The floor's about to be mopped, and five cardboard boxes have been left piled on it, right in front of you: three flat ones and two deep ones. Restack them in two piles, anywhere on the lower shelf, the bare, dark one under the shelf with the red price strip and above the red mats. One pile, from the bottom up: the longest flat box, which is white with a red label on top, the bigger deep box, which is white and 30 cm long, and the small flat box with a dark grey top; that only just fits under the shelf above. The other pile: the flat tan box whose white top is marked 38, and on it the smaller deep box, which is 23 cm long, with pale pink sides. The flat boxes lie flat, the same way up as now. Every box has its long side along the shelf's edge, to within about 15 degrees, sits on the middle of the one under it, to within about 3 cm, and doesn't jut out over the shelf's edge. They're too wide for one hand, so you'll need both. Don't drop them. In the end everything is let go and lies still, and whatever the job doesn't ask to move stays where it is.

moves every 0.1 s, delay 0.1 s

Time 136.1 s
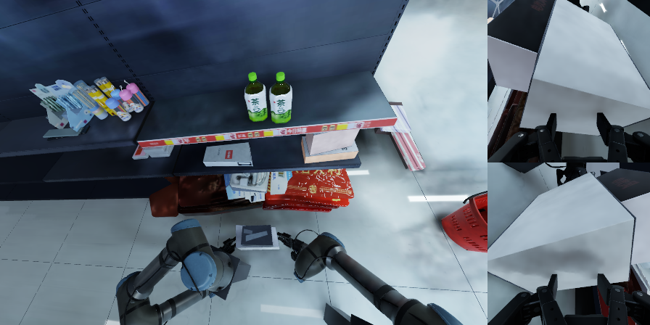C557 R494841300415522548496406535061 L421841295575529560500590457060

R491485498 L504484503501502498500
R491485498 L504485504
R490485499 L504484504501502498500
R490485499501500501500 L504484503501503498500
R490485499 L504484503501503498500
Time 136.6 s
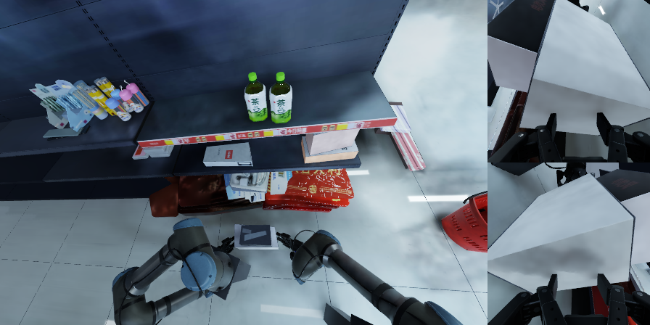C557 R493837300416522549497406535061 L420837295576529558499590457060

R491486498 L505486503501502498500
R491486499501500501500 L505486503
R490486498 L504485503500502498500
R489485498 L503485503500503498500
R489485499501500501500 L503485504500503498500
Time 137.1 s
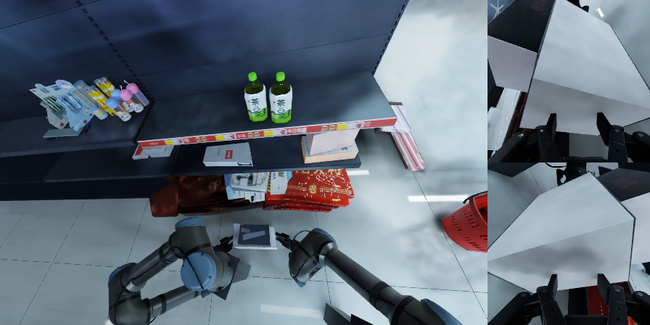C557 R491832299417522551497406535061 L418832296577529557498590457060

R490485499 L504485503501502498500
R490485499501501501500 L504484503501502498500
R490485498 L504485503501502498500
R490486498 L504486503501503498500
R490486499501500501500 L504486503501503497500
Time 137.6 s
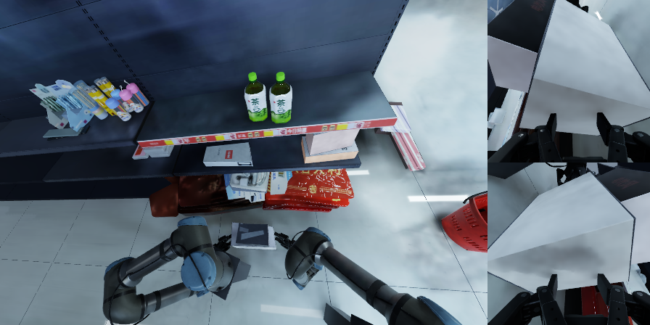C557 R489828298418522553498406535061 L417828297578529555497590457060

R489486499 L504485503500503497500
R489485498 L503485504500502498500
R489485498500500501500 L504485504
R489485498 L503486503501502498500
R489486499500501501500 L503486502501503498500
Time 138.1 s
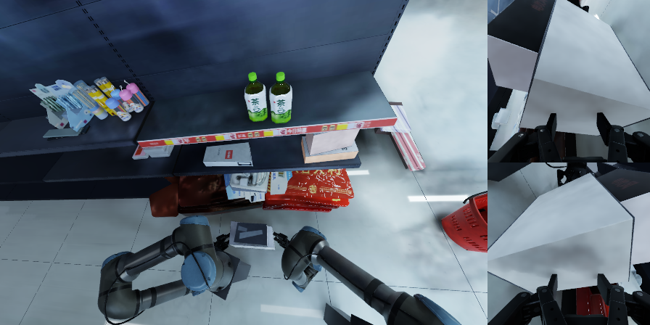C557 R488823298419522555498407536061 L415823298579529554496590457060

R489485499 L504485503500503498500
R490486498 L504486503500502498500
R490486499501500501500 L504486503500502498500
R489486499 L504486503501502498500
R489486499 L504486503500503498500
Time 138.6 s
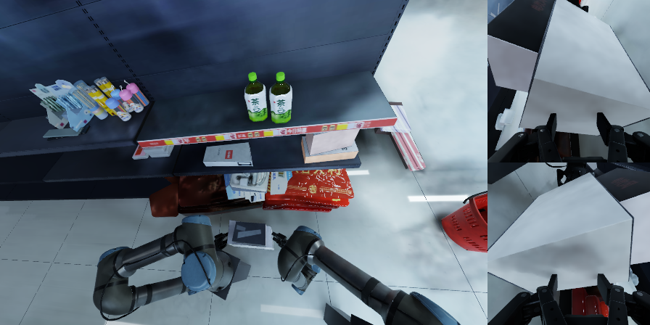C557 R486819297421522556499407536061 L413819299580530552495590457060

R489485498501500501500 L504486503500502497500
R489485498 L504485503500503497500
R489485499 L503485503501502498500
R489486499501500501500 L504485503501503498500
R490487499 L504486502
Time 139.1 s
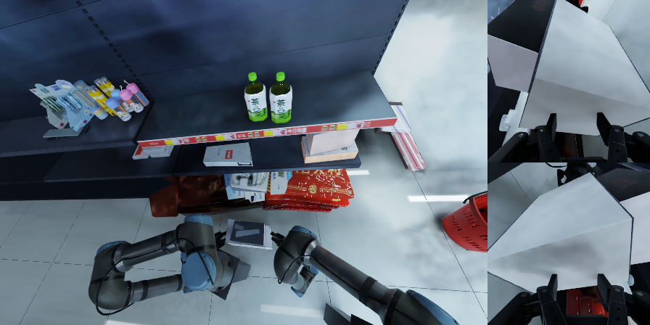C557 R484814297422522558500407536061 L411815300582529550494590457060

R490486498500501501500 L504486502500502498500
R490486499 L504486503500502498500
R489485498 L504486503500502498500
R489486499501500502500 L504486503500503498500
R489485499 L504485503500502498500
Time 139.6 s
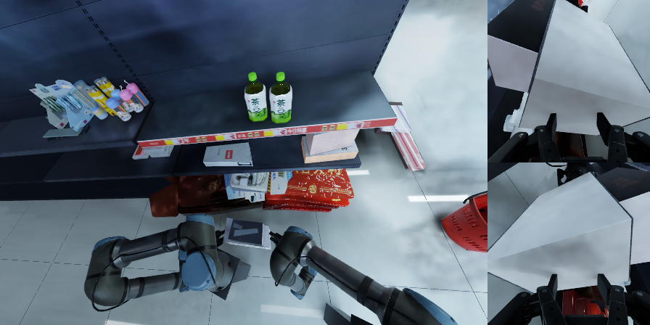C557 R482810297423523560500407536061 L409810302582530548493590457060

R489486499 L504485503500503497500
R489485499501500501500 L504485503500502497500
R490486499 L504487502500502498500
R490486499 L504487502
R490486499500500501500 L504487502500502498500
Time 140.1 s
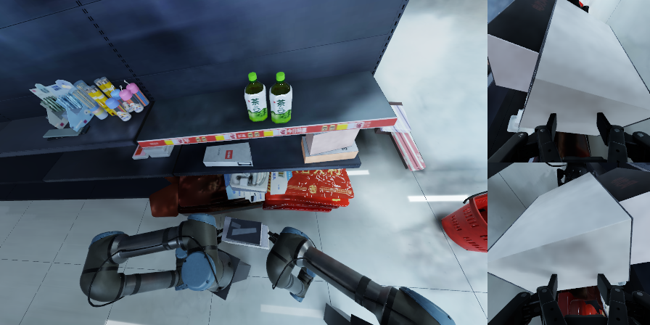C557 R480806297424522561501407536061 L408806303583530547492590457060

R489486499 L504486503500503498500
R489486499 L504486503500503497500
R490485500501500501500 L504486503500502498500
R489485499 L504486503500502498500
R489485499 L503486503
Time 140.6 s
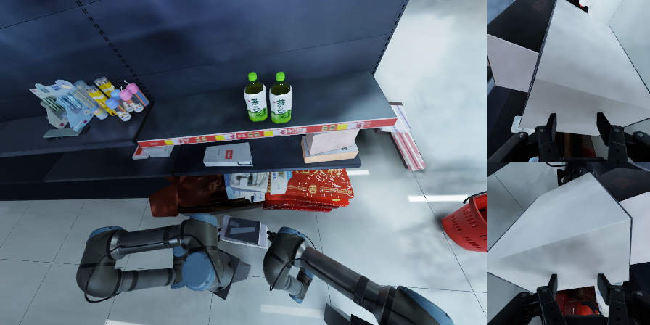C557 R479801297425523562502407536061 L406801304584530545491590457060

R490487499501500502500 L504487502500502498500
R490487499 L505486502500502497500
R490486499500500501500 L505486502500502497500
R490485500 L504486503500502498500
R490486500500500501500 L504486503
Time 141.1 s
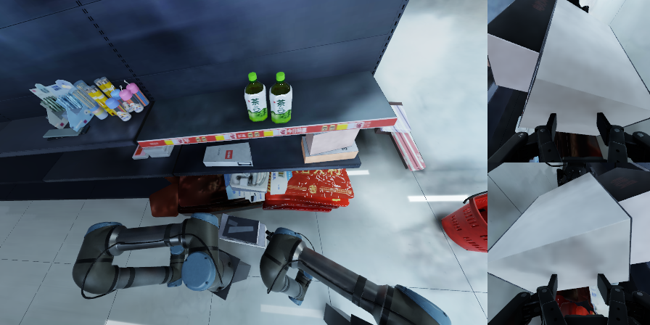C557 R477797297426523564502407536061 L405797306585530544491590457060

R490486500 L504486503500502498500
R490486499 L504486502500502497500
R490485499501500501500 L504486502500503497500
R490487499 L504487502500502498500
R490487500 L504487503
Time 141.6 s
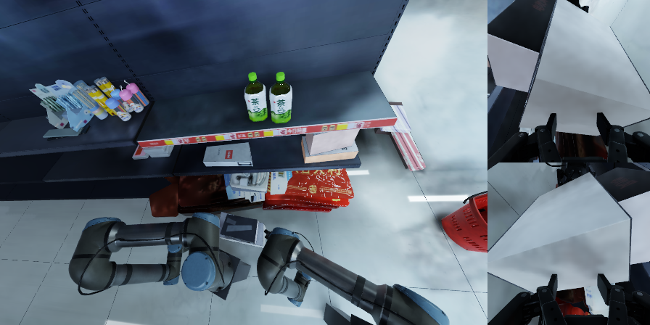C557 R475792297427523565503407536061 L403793307586529542490590457060

R490487500500500501500 L504487503499502498500
R490486500 L504487503499502498500
R491486500 L504487502499502498500
R491486501 L504487502
R491486500500500501500 L505486503500502498500
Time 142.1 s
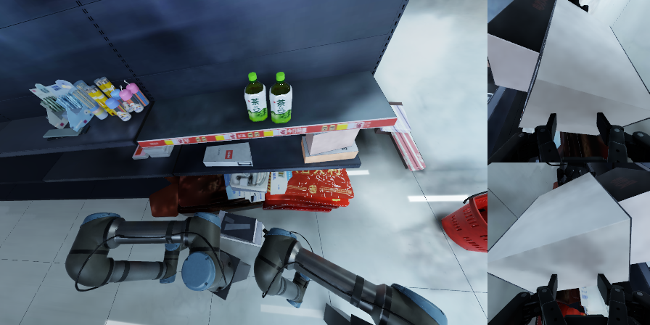C557 R474788298428523566503407536061 L402788309586530541490589457060

R491486500 L504486503
R491487500 L505487503500502498500
R491488501 L504487502
R491488501501500501500 L505487503
R491487501 L505486503
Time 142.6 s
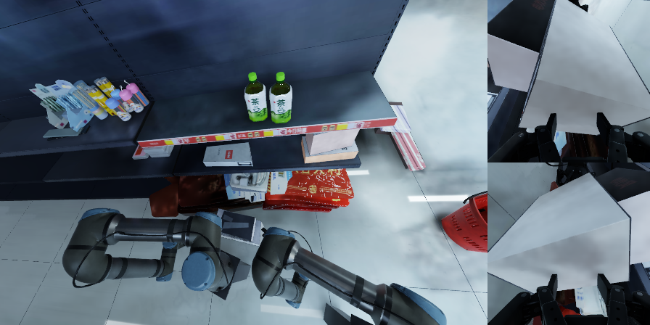C557 R472783299429523567504407537061 L401784311586530540489590457060

R491486501 L505487503500502498500
R491486501 L505486502500502498500
R491486501 L505486502500502498500
R491486502500500501500 L505486503499502498500
R492487501 L505488503499502498500
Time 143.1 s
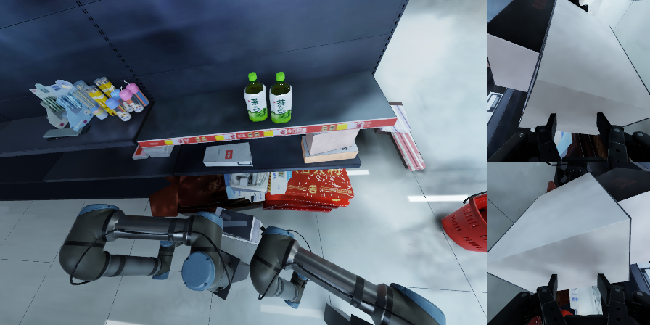C557 R471779300430523567504407536061 L400780312587530539488590457060

R492487502 L505488503499502498500
R492487501 L505487502
R492486502 L505486503
R492487502 L506486503
R492487502 L505487503
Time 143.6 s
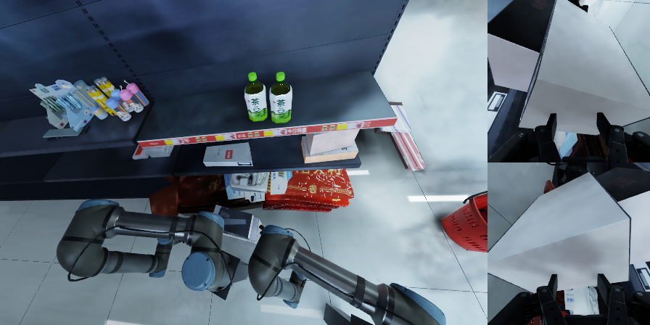C557 R470774301431523568504407536061 L399775314587530538488589457060

R492487502 L505487503
R492486502500500501500 L505487503500502497500
R493487502 L506487503
R493487502 L505488502
R492487502 L505488502
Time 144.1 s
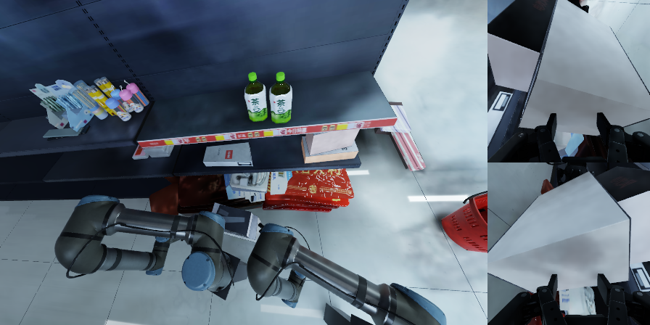C557 R469770303431524569505407537061 L398771316588530538488590457060

R492486503 L505487503
R493486503 L506487503
R493486503 L506487503
R493487503 L506487503
R493487503 L505487503
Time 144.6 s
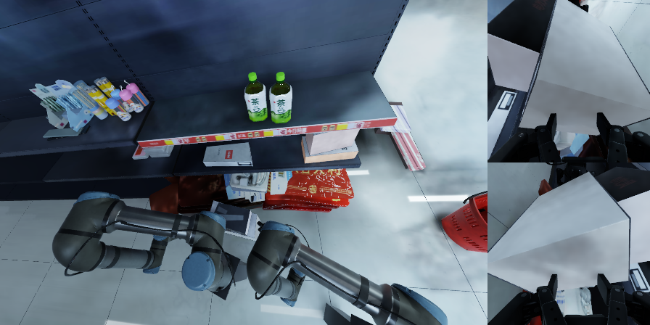C557 R469766305431524569505407537061 L397767318588530538488590457060

R493487503 L505488503
R493487503 L506488503
R493487503 L506488503
R494487504 L506487503
R494487504 L506487503
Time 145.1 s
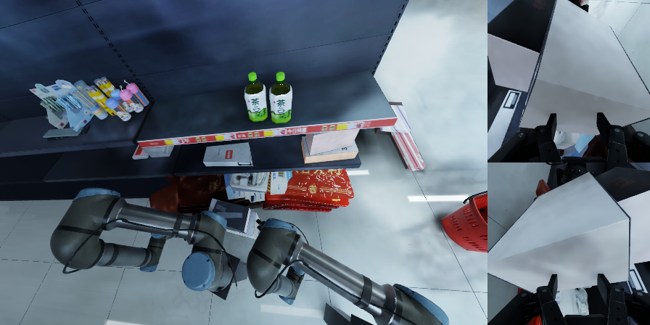C557 R468761307431524569505407537061 L396762321588530538488590457060

R494486504 L506487503499501499500
R493486503 L505488503
R493486503 L505488503
R493487503 L506488503
R494487504 L506488503
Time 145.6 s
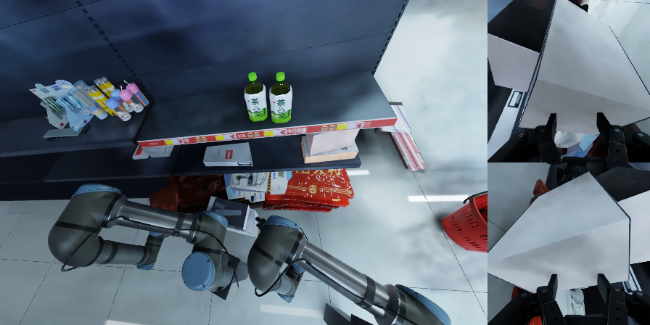C557 R467757309431524569505407537061 L396758323587530538488589457060

R494487504500498501500 L506488503499500498500
R494487504 L506488502
R494487504 L506488503
R494487504 L506488503
R495487504 L506488503
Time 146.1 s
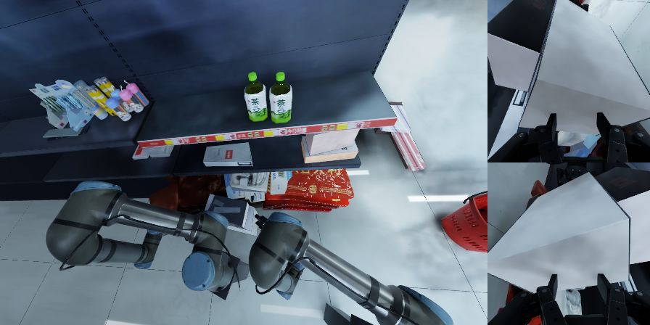C557 R467753311431524568505407537061 L395754325587530539488589456060

R494487504 L506488503
R494488504 L506489503
R494488504500498501500 L506489503
R495487504 L506489502499500498500
R495487504 L506489503
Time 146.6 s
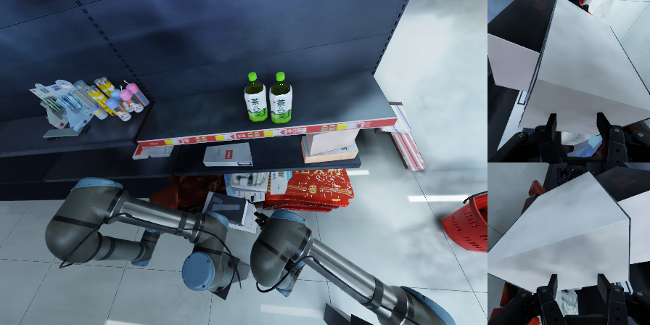C557 R467749314431524568505407537061 L395750327587530539488589456060

R494487504 L506489503
R494487505 L506489503
R494487505500498501500 L506488503
R494487504 L506488503
R494487503 L506489503500500499500
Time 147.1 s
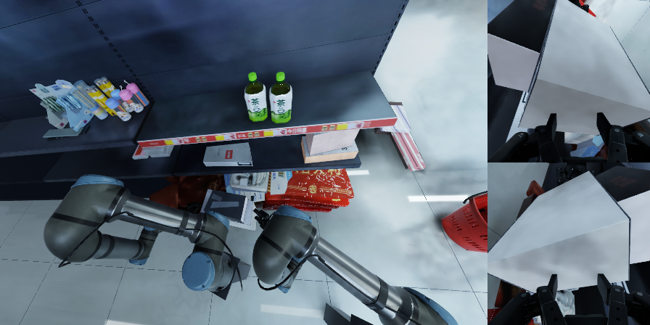C557 R467745317430524567504408538061 L395745329587530539489589456060

R494487503 L506489502
R495487504501498501500 L506489502
R494487505501497501500 L506489502
R495487505501497501500 L506489503499500498500
R494487505 L505489503
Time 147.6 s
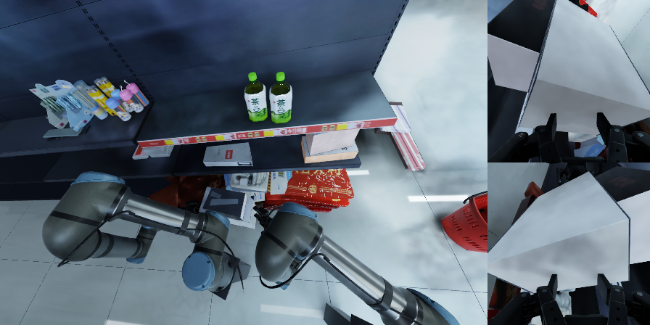C557 R467741319429524566504408538061 L395741331586530540489589456060

R494487505 L506489503
R495487505 L506489503
R494488504 L506490503
R494487504500498501500 L506490503499500498500
R494487504 L505490503
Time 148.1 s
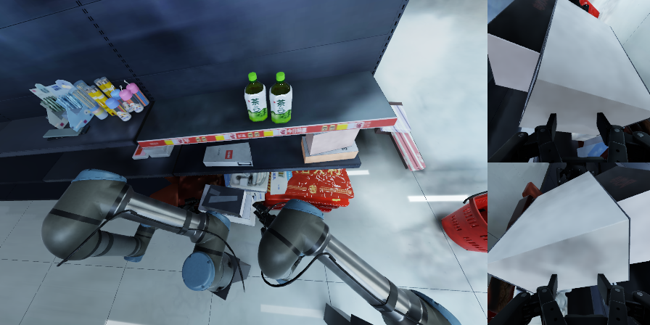C557 R467737322429524566504408538061 L395737333586530541490589456060

R495487505500497501500 L506489503
R495488504 L506489503
R495487505 L506490503499500499500
R494487505 L505490503
R494487505 L505490503
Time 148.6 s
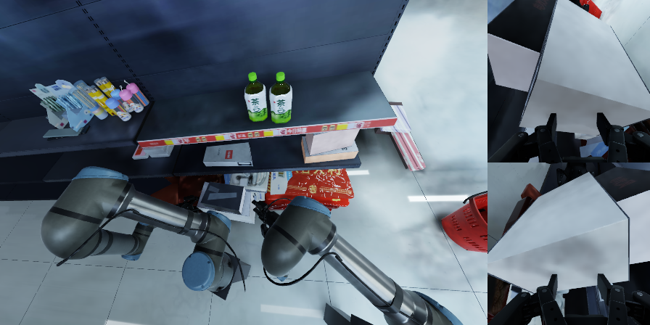C557 R467733325428525565503408539061 L394734335585530542491589455060

R494488504501498501500 L505490503
R494487504501497501500 L505490502500500499500
R495487505501497501500 L506490502
R494487505 L506489503499499498500
R494487505 L506489503
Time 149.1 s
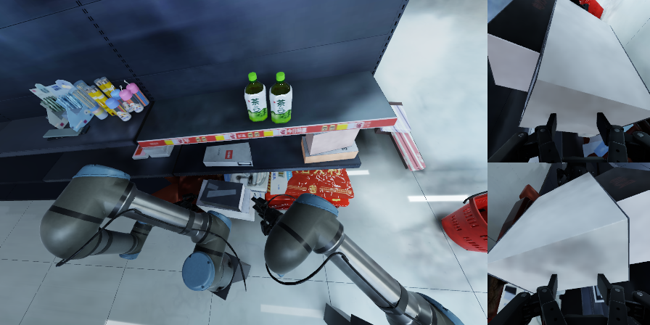C557 R467729328427525564503408539061 L394730337585531544491589455060

R494487505500498501500 L506490503
R495487505500497501500 L506490503
R494487505501497501500 L506490503500500499500
R494487504 L505490503
R494488505 L505490502
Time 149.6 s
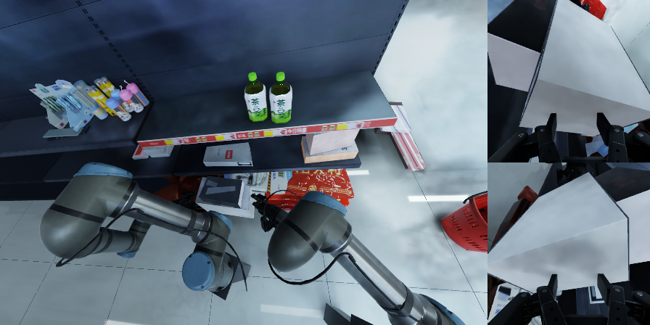C557 R467725331426525563502408539061 L394726340584530545492589455060

R494487504500498501500 L505490502
R494487505 L506490503499500499500
R494486505500497501500 L506490503
R494487505501497501500 L506490503
R494487505501497501500 L506490503499500498500
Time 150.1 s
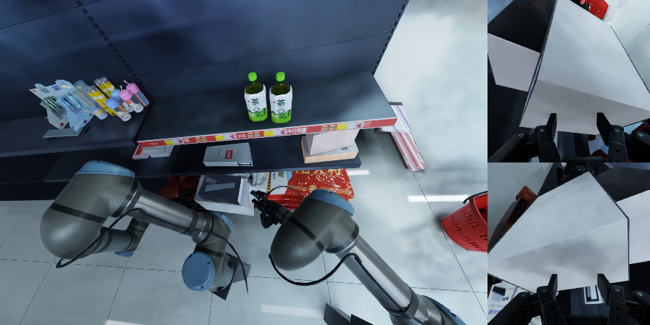C557 R467722334425525562502408539061 L394722341583531546492589455060

R494487504 L505490503
R494487504 L505490502
R494487504501498501500 L506490502499500499500
R494487505501497501500 L506490503
R494487505501497501500 L506490503500499499500
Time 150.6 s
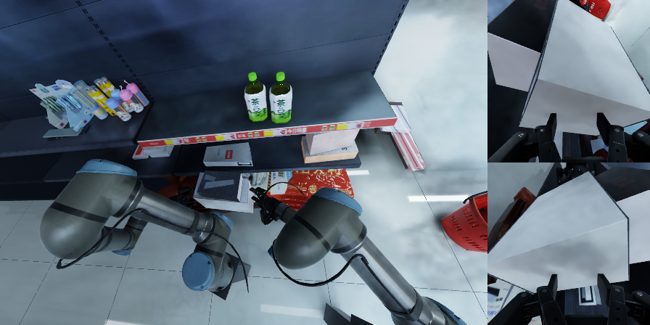C557 R466718337425525561502408539061 L394718343583531547493589454060

R494487504500497501500 L505491503
R494487504 L505490503
R494486504 L505490503499500499500
R494487505501498501500 L506490503
R494487504501497501500 L506491502
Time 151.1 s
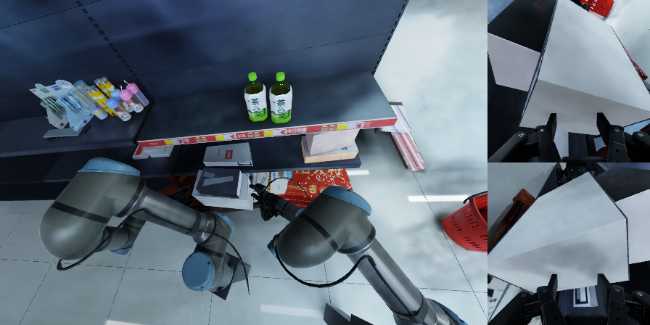C557 R466714340423525559501408540061 L394714345582531549494589454060

R494488505501497501500 L506491502499500499500
R493487504501497501500 L505491502
R494486504 L505490503
R494486504 L506490503499500498500
R494486504 L505490503
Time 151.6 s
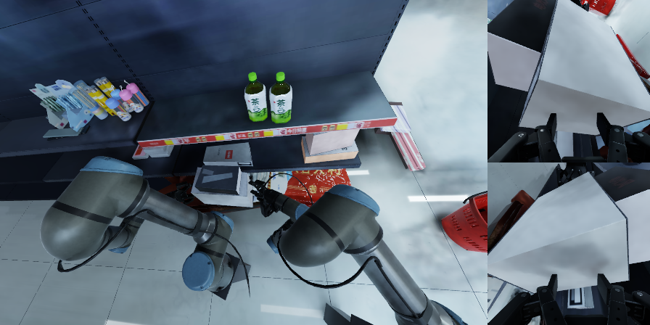C557 R466710343422525558500408539061 L394710347581531550494589454060

R493487505501497501500 L505490503
R494486504501497501500 L506490503499500499500
R494487504501497501500 L506491503
R494487503 L505491502500499499500
R493487504500497501500 L505491502
